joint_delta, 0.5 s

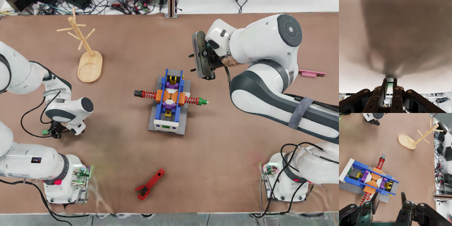R joints 21 -28 30 -136 24 146 -68, 327 -64 427, 34 46 -82, 88 16 45, 43. L joints -5 15 -5 -166 70 127 -3, 189 649 19, -16 77 -62, -98 -21 0, 12. Camera -86 22 1039, 34 0 -94, -1 -100 0

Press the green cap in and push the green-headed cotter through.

R500501500500500500500501 L496498499497498499500489
